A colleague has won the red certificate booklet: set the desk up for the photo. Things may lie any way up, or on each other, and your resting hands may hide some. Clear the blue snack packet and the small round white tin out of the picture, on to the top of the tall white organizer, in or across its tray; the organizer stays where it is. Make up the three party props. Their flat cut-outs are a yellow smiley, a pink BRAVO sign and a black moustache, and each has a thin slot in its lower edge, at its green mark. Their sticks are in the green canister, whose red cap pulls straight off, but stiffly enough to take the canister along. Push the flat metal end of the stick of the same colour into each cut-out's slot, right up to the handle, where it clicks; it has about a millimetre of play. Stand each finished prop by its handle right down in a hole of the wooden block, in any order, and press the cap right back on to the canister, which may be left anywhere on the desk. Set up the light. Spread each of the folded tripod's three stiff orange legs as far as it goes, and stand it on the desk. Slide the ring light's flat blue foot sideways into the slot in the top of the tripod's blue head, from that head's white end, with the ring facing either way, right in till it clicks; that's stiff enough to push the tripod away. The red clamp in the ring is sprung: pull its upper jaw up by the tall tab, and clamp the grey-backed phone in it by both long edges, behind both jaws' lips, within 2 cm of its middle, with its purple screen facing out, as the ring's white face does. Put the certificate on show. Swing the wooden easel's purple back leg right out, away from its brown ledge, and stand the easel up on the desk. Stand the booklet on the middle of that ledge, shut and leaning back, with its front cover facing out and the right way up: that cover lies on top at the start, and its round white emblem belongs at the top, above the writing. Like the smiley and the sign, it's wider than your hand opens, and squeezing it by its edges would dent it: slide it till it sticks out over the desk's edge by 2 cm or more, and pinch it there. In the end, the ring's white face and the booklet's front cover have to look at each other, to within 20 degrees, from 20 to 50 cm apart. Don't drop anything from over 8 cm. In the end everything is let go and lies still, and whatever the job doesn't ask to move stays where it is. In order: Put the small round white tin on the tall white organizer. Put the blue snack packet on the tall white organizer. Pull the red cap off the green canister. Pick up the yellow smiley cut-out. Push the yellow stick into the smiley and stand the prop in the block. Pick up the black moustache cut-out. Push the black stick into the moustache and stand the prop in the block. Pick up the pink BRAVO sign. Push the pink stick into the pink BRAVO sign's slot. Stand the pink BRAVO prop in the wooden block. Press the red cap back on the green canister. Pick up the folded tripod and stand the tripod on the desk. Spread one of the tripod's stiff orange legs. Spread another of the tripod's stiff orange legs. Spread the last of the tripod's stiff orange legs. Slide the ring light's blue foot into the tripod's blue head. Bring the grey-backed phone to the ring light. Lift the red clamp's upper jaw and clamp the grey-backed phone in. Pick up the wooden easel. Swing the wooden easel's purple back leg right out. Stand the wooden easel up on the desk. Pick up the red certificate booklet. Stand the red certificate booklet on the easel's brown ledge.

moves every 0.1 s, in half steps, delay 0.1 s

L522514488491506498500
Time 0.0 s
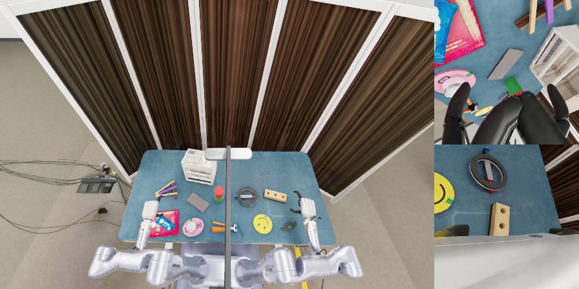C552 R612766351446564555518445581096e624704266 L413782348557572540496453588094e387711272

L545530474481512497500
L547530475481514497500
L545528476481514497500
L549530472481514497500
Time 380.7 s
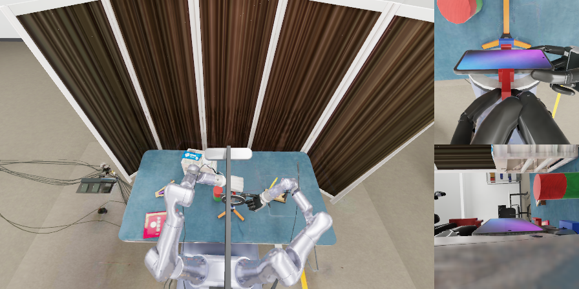C552 R536767355408502539501600495077e609709304 L524748358498598480600500490009e468660314

R501514496 L500506500
R501508496 L500512500
R503504494 L500512500
R503504494 L500512500
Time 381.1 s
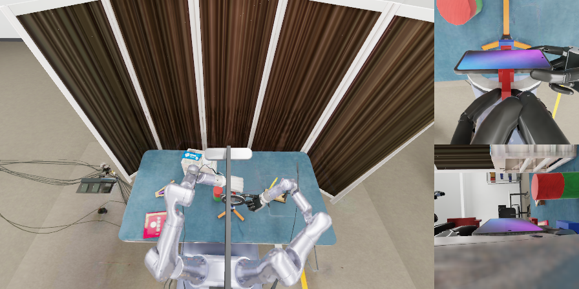C552 R536769355408502539501600495077e608710304 L524749358498598480600500490009e468661315

R503504494 L500512500
R501504496 L500512500
R501504496 L500512500
R503504497 L500508500
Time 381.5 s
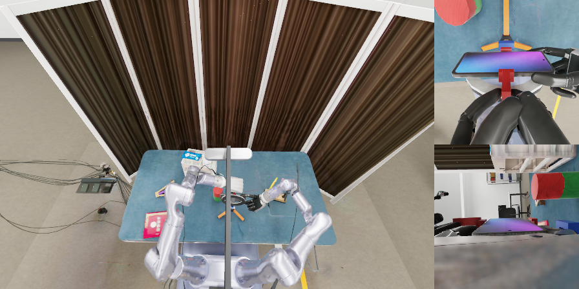C552 R536769355408502539501600495077e608710304 L524751358498598480600500490009e468662316

R501502496 L500504500
R501502496 L499504499
R501502496 L499504499
R501502496 L499504499
R501502496 L499504499
R501502496 L499504499
R501502496
R501502496
R500502497
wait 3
L497500500500500500515
L497500500500500500515
R500500497 L497498500500500500526
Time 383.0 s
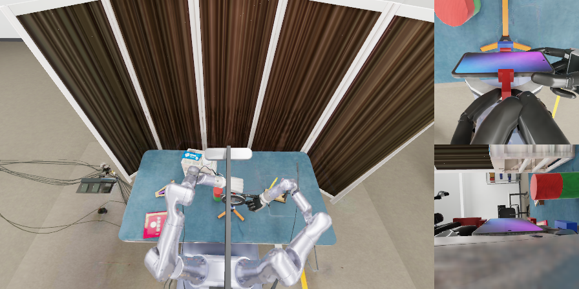C552 R536769355408503538501600495077e608710304 L524752359498598480600500491011e468662316

L503494497500502500522
R501500501500502500509 L503464503499500499511
L503434508
L506444511504502496500
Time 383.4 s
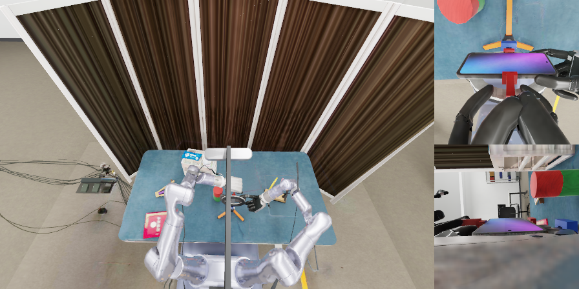C552 R536769354408503538501600494077e608710304 L523749359498598478600501493032e467661315

R502500504501500501523 L482466508503494494505
R502500504501500501522 L456476507497484495505
R514498499500502500510 L440484513495474493507
R529498494 L435494512495472490506
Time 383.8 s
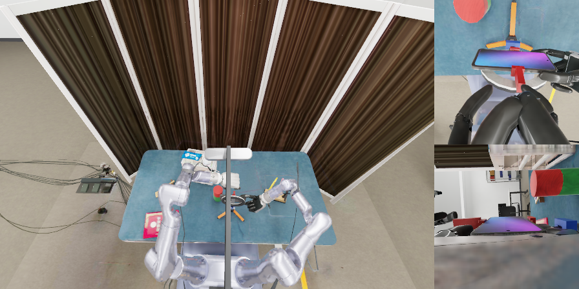C552 R537769354407502537500600494087e609710303 L517744361502598479600498500035e463656313

R531498493 L442500507494476492500
R528498496 L444500509495476490506
R529496494 L438502509495474490506
R530496497 L442502507494476492505
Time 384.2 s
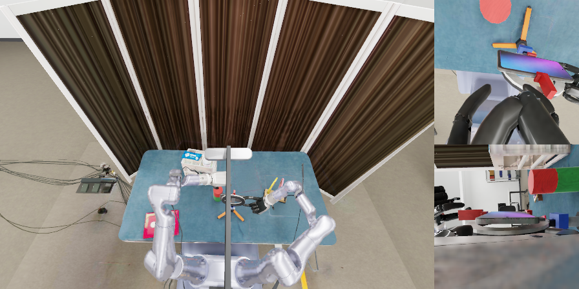C552 R542769351407503537501600494088e611709300 L504745363510597476598494519039e455654313

R516496501 L444504509497476492507
R505498507 L440506510497474492506
R502498507 L444506509495476490500
R502498507 L445506510497476492506
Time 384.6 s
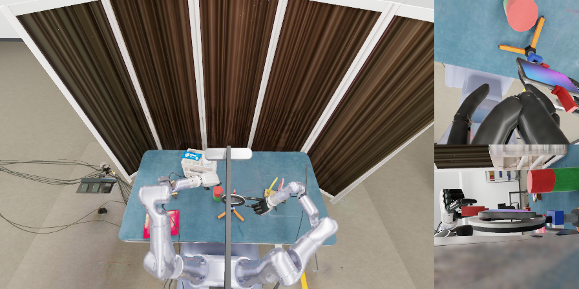C552 R545769350407503537501600494088e612709298 L491748365518595476593491536043e447654314

R502498507 L441510509495474490506
R502498507 L444510509495476490500
R502498507 L442512510497476492506
R500498506 L440514510497474492506
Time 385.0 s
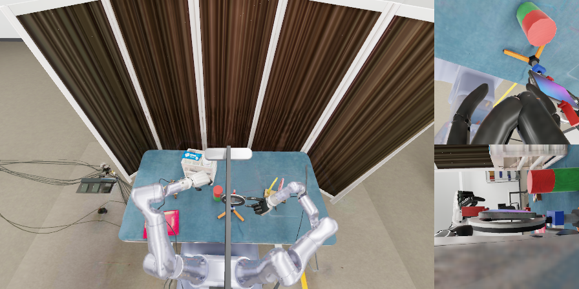C552 R545769350407503538501600494088e613709298 L479752367527593476584489552047e440657315

R502498504 L444512511497476492505
L444514511498476490507
L443516513498474490506
L444520509497476492500e478524510
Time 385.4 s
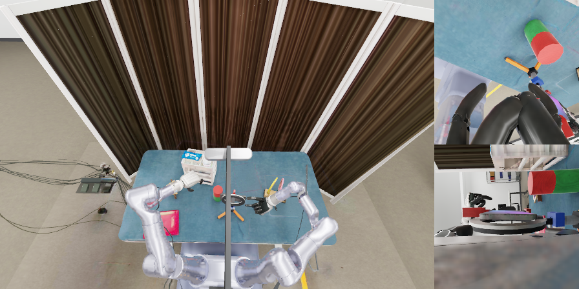C552 R545769351407503538500600494088e613709298 L465756369535591480573487567052e434661316

L447520508497478492506
L442524510497476492506
L443524513497476492500
L444524511497476492506
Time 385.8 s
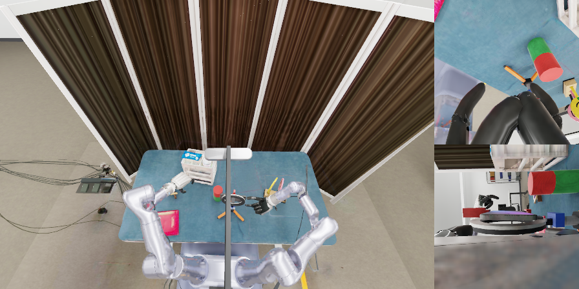C552 R545769351408503538500600494088e613709298 L453762370543589483559487580055e429666318

L445526513498476493506
L444528511498476493505
L445528513497476492506
L444528514497476492505
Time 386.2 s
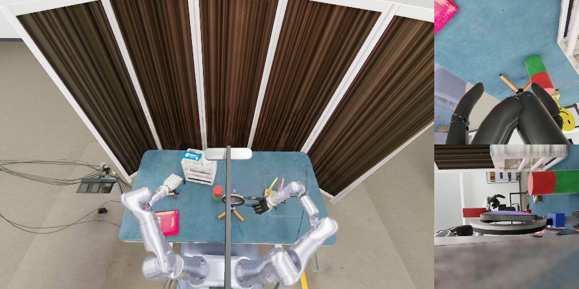C552 R545769351408503538500600494088e613709298 L441769372549586488543488589059e424673319

L443530513498476493500
L443534513498476493506
L445534513498476493506
L445534513498478493500
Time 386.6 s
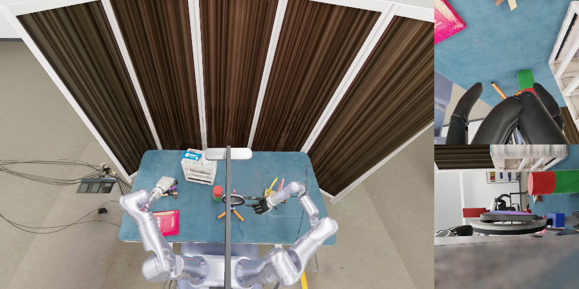C552 R545769351408503538500600494088e613709298 L428777374554584495526489596063e419680319

L468518509500488494500e480522493
L467520510500486497505
L455526514500480494505
L443536513498476493500
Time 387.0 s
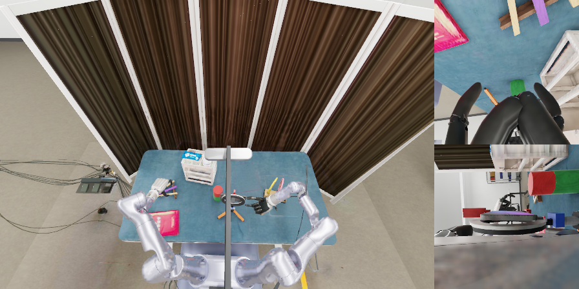C552 R545769351408503538500600494088e613709298 L419783375557582500513491599065e415685318

L467522510500488497500
L469522510500488497500
L458530516501482493500
L445540513498478493500
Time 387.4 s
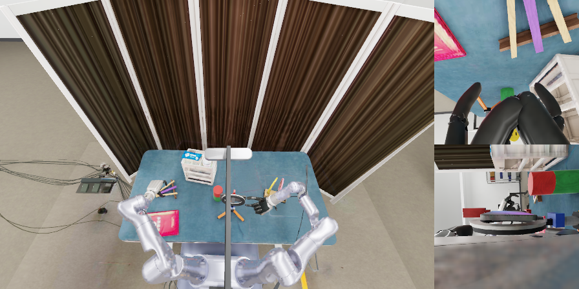C552 R545769351408503538500600494088e613709298 L410790377560580506500493600066e413691317

L468524509498486496500
L469522510500486497500
L458530516500482494500
L451538513500480494500
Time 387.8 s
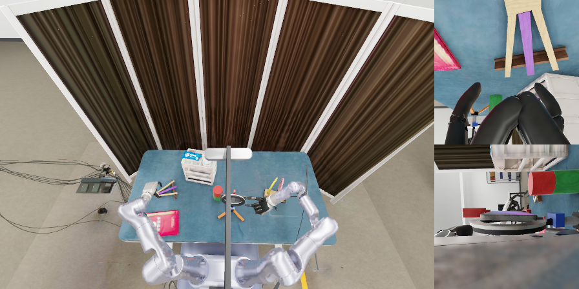C552 R545769351408503538500600494088e613709298 L401797378561578512486495599066e411698316

L468526509500488497500
L476520508500490497500
L475516513501490496500
L477514511501490496500
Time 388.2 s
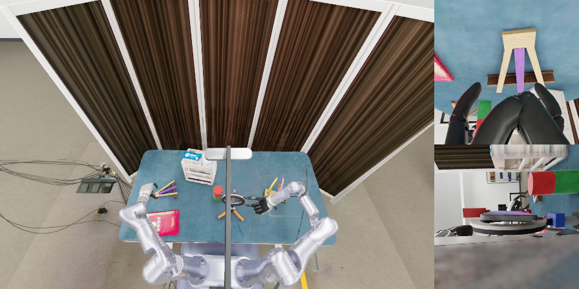C552 R545769351408503538500600494088e613709298 L393804379561577517476498597066e410704315

L481512510501492499500
L488508511501494499500
L491504510
L492502509501496499500
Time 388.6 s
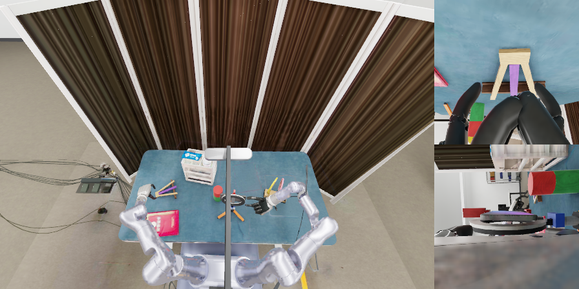C552 R545769351408503538500600494088e613709298 L389807379561576520470500595066e410708314

L492502509
L493502510503496497500
L493500510
L496500507503498500500
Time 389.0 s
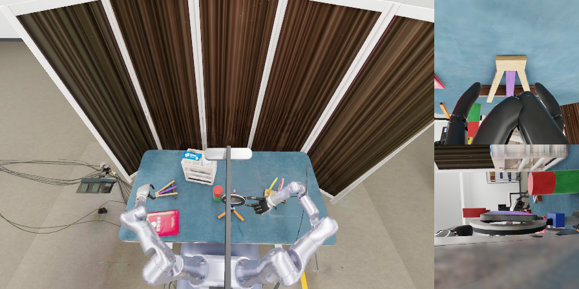C552 R545769351408503538500600494088e613709298 L387809380562576521467500594066e410710313

L499496507
L502492510
L502492510
L503492508
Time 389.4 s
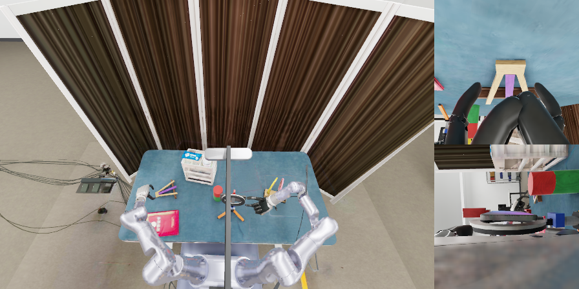C552 R545769351408503538500600494088e613709298 L386810379561576522466501594066e410711313

L503492508
L503492508
L503492508
L503492508
L503492508
L502494507
L502496504
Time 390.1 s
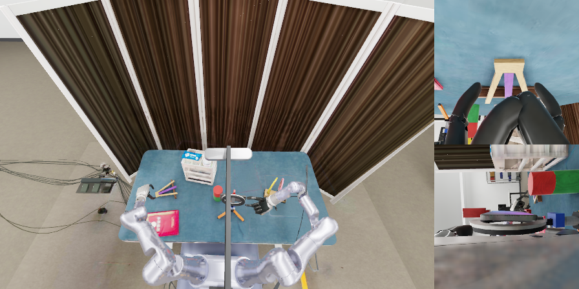C552 R545769351408503538500600494089e613709298 L386809380561576522466500594066e410711313

L502496504
L500496503
L500496503
L500498503
L500498503
L500496503
L500496503
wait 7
L509516502
L514528505
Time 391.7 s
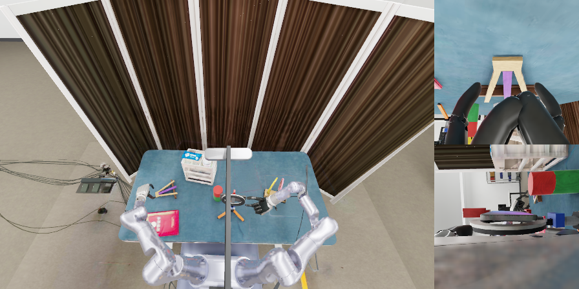C552 R545769351408503538500600494089e613709298 L386809381561576523466499594066e410711313

L516534501
L507522498
L504516498
L504516501
